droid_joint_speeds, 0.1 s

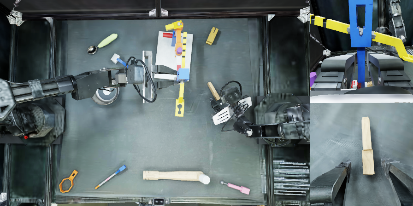R joints 12 -3 67 -76 42 142, 88 -230 21, 60 32 -74, 47 -89 0, 39. L joints 22 10 30 -148 45 160, 125 -64 238, -1 -100 1, -100 1 -8, 12. Camera 1 -7 855, 8 2 -100, 0 -100 -2

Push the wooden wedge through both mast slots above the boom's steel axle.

[-0.01, -0.01, 0.00, -0.01, 0.00, -0.01, 0.36, 0.00, 0.00, 0.00, 0.00, 0.00, 0.00, 1.00]
